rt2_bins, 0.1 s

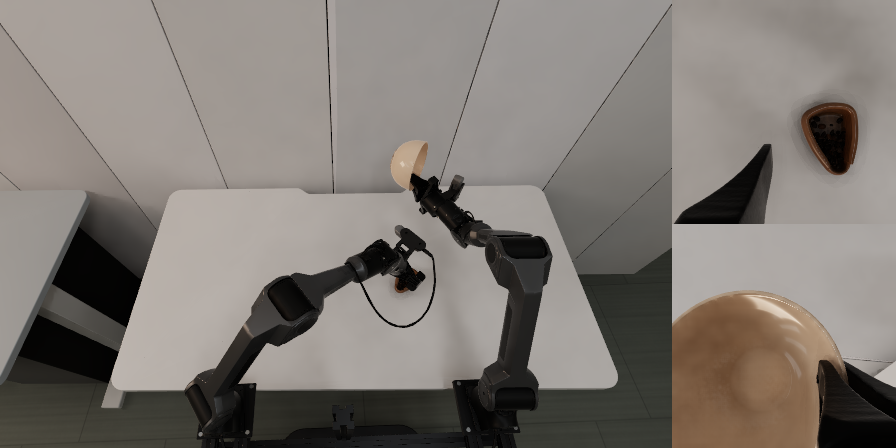R 560 -190 215, 87 50 4, 5 -2 -100, 5. L 341 -148 96, 30 -36 -88, -75 -66 1, 100. Camera -95 30 996, 55 0 -84, -2 -100 -2

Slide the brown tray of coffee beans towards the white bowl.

0 128 128 128 128 128 128 255 129 126 127 128 128 127 0
